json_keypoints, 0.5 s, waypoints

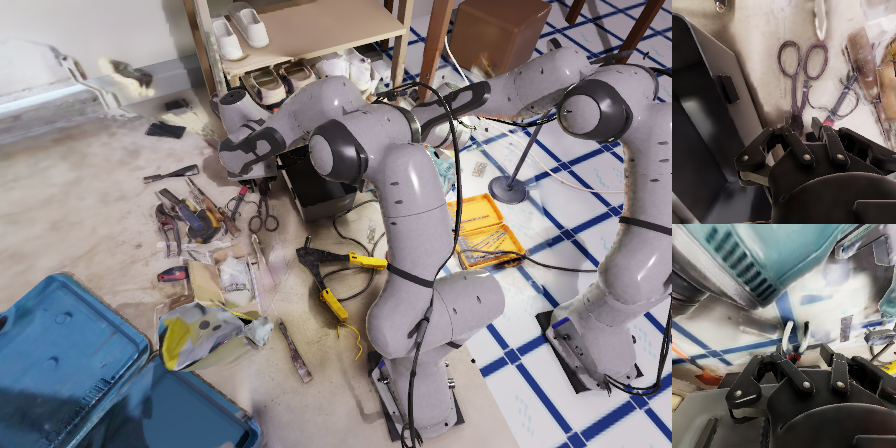R 590 97 45, 2 42 -91, -100 6 0, 71. L 624 506 52, -1 -6 -100, 11 99 -6, 45. Camera -261 474 1056, 57 -13 -81, -23 -97 0
{"right": {"points": [587.6, 45.9, 154.0, 635.7, 93.9, 45.1, 544.6, 99.1, 45.4]}, "left": {"points": [625.4, 513.1, 171.5, 627.7, 538.3, 49.8, 620.8, 473.5, 53.7]}}

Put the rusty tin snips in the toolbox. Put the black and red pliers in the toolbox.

{"right": {"points": [593.0, 59.7, 143.1, 640.8, 108.0, 34.1, 549.3, 112.9, 34.6]}, "left": {"points": [627.4, 511.0, 158.6, 629.6, 536.8, 36.9, 622.6, 471.3, 40.8]}}
